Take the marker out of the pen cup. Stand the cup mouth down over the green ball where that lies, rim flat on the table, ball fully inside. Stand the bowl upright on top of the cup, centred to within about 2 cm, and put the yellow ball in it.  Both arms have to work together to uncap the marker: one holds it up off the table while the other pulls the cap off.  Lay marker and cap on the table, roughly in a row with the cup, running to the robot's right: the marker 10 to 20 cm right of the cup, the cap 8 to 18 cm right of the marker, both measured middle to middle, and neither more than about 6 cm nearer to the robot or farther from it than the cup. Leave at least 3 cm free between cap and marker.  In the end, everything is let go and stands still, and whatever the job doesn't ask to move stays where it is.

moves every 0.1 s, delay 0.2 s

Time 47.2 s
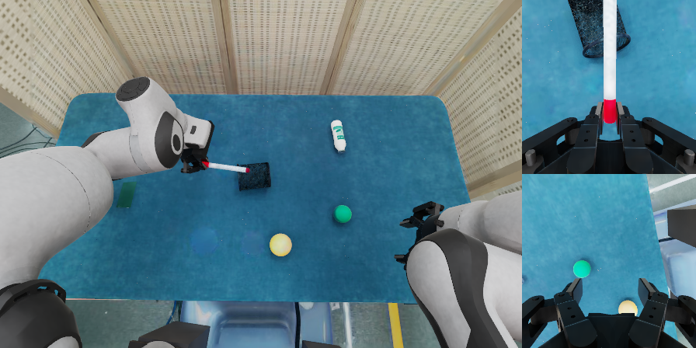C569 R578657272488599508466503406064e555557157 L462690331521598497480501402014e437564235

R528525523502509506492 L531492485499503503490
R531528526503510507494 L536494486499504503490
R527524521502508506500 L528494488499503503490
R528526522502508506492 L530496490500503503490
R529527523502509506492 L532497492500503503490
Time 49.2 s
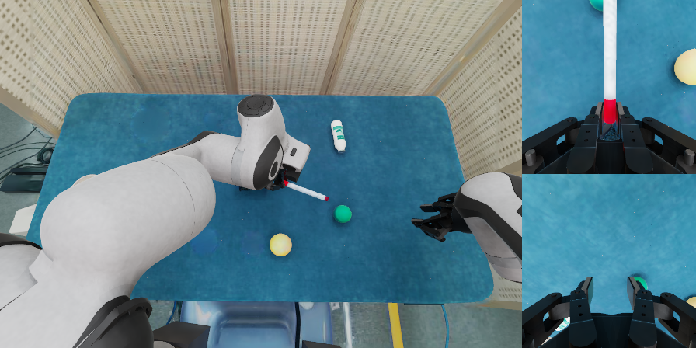C569 R604680291472593523435499424040e566556196 L519693318522597489457500410014e452570240

R502501501 L536497499501504503490
L541497499501504503490
L533496499500503503490
L535497499500503503490
L536496499500504504490
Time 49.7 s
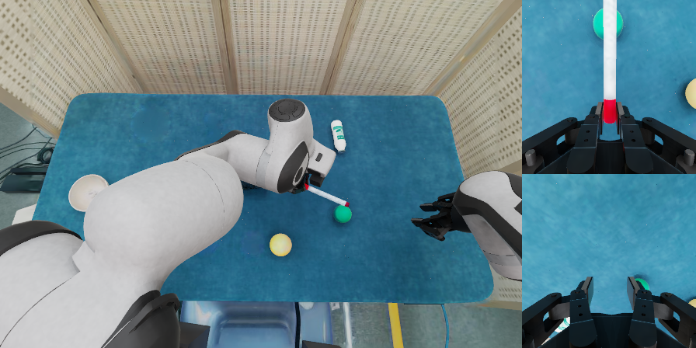C569 R605681291473593523435500424040e566557197 L534695316522597489452501412014e457574243

L540496499500505504490
L533495500500504504490
L535495499500504504490
L537495499501504504490
L542495499501504503490
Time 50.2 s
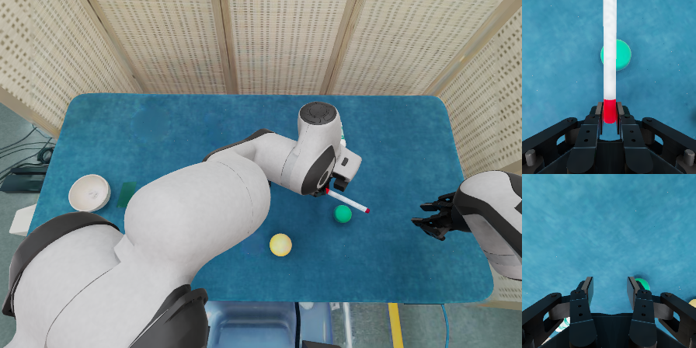C569 R605681292473593523435500424040e566557197 L549696313522597487446501416014e463579245

L534495500501503503490
L536495500501503503490
L538495501501504504490
L541495501501504504490
L536494501501503504490
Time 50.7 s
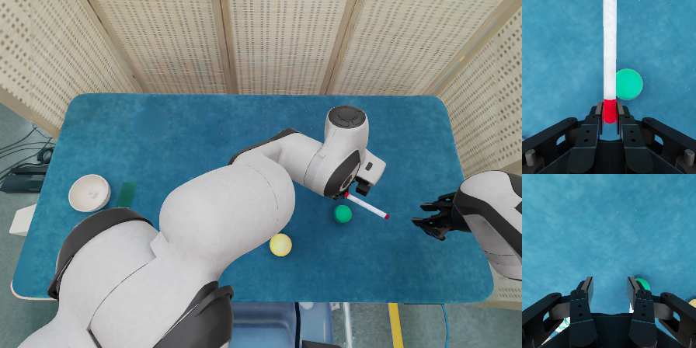C569 R605681291473593523435500424040e566557197 L561696311522596485442501418014e469584247

L533494502501503504490
L528494503501503504490
L524493504502502504490
L521492504502502504490
L518492504502501504490
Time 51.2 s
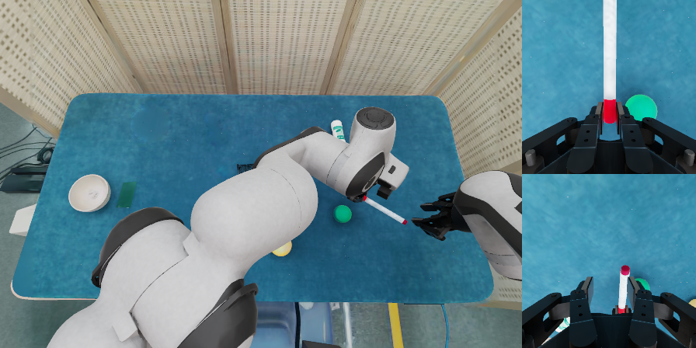C569 R605681291473593523435500424040e566557197 L575697309521596483437500422014e476592249

L515491504502501504490
L512491504502500504490
L511491504502500504490
L510491503502500504490
L510490503503501504490
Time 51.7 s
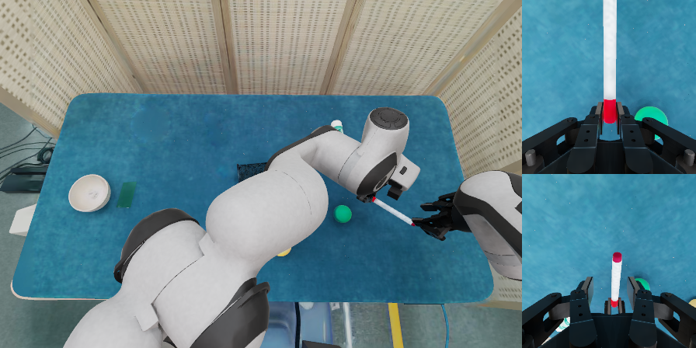C569 R605681292473593523435500424040e566557197 L581698308521596482435500424014e479597250

L508490503503500504490
L505490503503500504490
R499501499 L502489503502500504490
L500489504502500504490
L499489504502499504490
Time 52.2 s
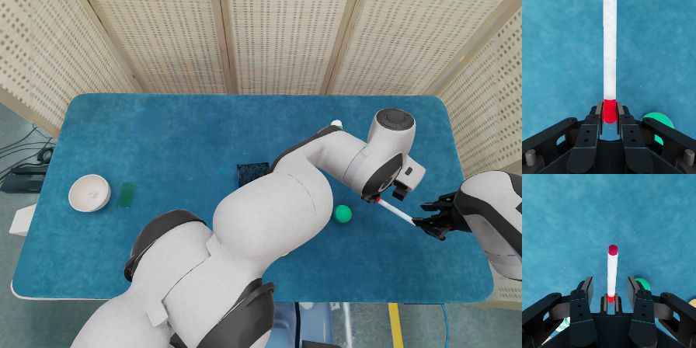C569 R605681292473593523435500424040e566557197 L584698308521596482435500424014e481599250

L499489504503499504490
L500490503502499503490
L501493501
L500496500
hold
